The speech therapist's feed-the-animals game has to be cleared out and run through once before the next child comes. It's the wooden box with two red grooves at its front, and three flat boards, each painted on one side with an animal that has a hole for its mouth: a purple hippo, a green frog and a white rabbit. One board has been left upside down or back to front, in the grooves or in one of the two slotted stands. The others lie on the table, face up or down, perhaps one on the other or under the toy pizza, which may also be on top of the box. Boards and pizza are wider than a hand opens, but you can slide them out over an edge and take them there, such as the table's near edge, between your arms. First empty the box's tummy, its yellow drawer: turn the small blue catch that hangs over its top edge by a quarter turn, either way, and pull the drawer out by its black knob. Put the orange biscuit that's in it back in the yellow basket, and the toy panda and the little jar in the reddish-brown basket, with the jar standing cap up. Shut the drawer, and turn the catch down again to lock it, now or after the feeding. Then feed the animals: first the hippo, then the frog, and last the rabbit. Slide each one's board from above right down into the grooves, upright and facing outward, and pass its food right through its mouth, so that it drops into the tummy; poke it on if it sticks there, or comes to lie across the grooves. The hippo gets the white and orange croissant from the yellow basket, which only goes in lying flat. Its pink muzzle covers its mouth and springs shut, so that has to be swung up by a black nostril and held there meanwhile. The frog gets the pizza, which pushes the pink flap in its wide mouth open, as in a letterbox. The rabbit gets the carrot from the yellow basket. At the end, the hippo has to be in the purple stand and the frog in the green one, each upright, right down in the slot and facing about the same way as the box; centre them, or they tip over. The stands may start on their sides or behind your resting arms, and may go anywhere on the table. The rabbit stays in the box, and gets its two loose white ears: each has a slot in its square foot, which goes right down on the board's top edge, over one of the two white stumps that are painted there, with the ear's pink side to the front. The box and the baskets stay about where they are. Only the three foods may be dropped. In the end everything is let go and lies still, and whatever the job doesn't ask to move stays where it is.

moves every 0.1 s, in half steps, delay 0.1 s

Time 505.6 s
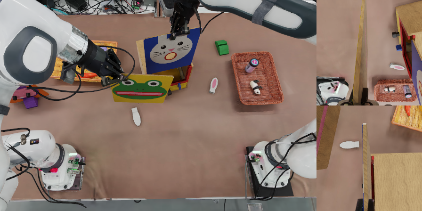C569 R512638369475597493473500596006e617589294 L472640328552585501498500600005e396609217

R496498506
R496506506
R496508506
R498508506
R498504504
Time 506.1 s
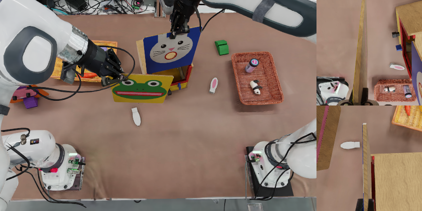C569 R512638369476597492474501597006e616589295 L472640328552585501498500600005e396609217

hold
hold
R502496500
hold
hold
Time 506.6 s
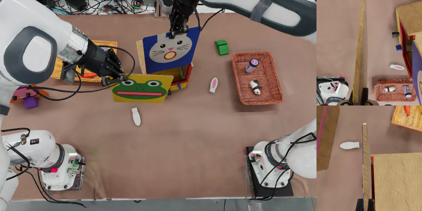C569 R511638370476597492474501597006e616589295 L472640328552585501498500600005e396609217

R504500500
R504502500
R504502500
R506502500
R506506500
R506512500500498498494
R504516498
R504522498
R504522498
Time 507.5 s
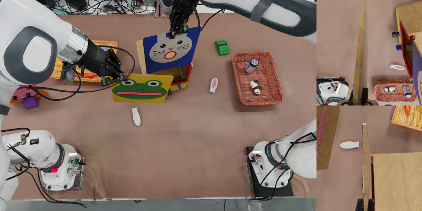C569 R511638369476597493474501596006e616589295 L472640328552585501498500600005e396609217

R504518500
R502514500
R502510502
R500510502
R500510502
R500508502
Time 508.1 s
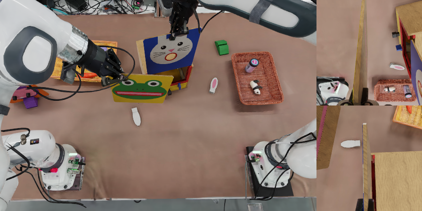C569 R512640369477597492474502596006e616589295 L472640328552585501498500600005e396609217

R500506502
hold
hold
hold
hold
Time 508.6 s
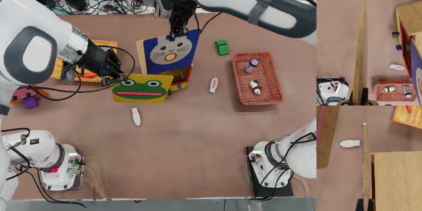C569 R512641370477597492473501596006e616589295 L472640328552585501498500600005e396609217

R502496498
R502496498
R502496498
R502498498
R502498498
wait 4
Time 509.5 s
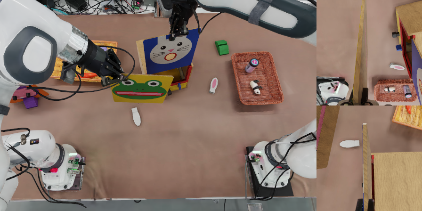C569 R512641369477597492473501596006e616589295 L472640328552585501498500600005e396609217

hold
R502500498
R500496498498502498494
R500496498
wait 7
R498496500
R498496502
R496500504
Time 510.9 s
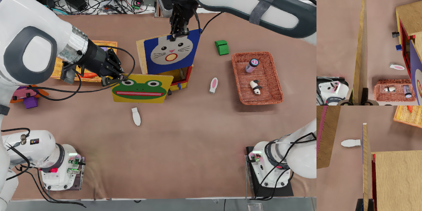C569 R512640369477597492474502596006e616589295 L472640328552585501498500600005e396609217

R496502504
R496504504
R496504504
R496506506
R496506508500498500494
R496506506
R496504506
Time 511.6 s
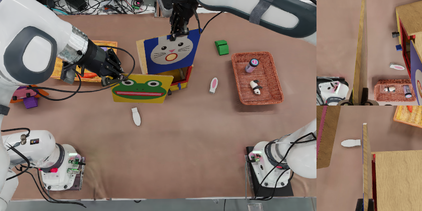C569 R512640369477597492474502596006e616589295 L472640328552585501498500600005e396609217

R496502506
R496500506
R498500504
R498500504
hold
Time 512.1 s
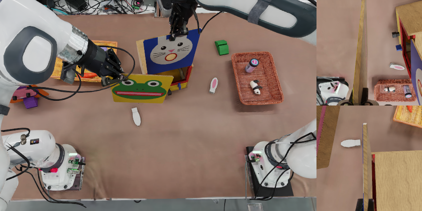C569 R512640369477597492474502596006e616589296 L472640328552585501498500600005e396609217

hold
hold
hold
hold
hold
hold
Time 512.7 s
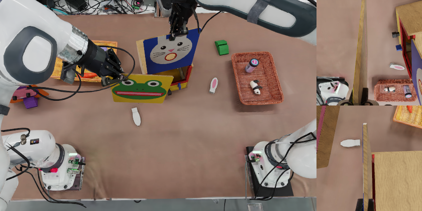C569 R512640370477597492473502596006e615590296 L472640328552585501498500600005e396609217

R500504500
R500510498
R500514498
R500518498
R502522498
R502524498
R502524498
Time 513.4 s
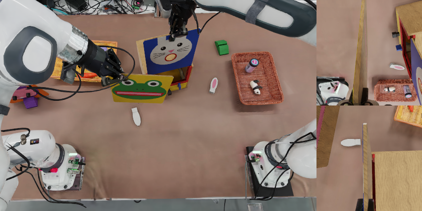C569 R512642370478597491473503596006e615590296 L472640328552585501498500600005e396609217

R502524498
R502520498
R502516496
R502512496
R502510496
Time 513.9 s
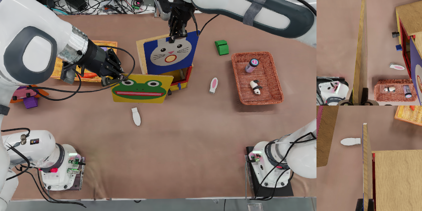C569 R512644370478597491472503596006e615590296 L472640328552585501498500600005e396609217

R502508496
R502508496
R504506494
R504502494
R504496494
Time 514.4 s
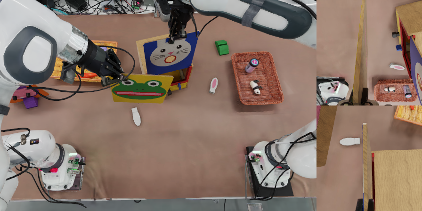C569 R511646370478597491473503596006e615590296 L472640328552585501498500600005e396609217

R504492492
R504492494
R502494494
hold
hold
